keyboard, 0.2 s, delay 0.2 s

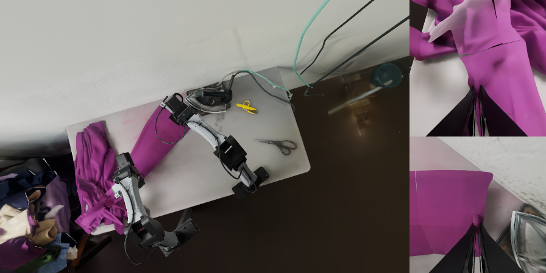R -143 1167 251, -32 91 25, 59 -1 81, 8. L -350 1160 -104, -23 93 -27, -65 6 76, 8. Camera 1236, 0 99 11, 100 0 0

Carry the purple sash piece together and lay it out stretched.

R> a2 f13 w3 x8 L> a2 f11 x8
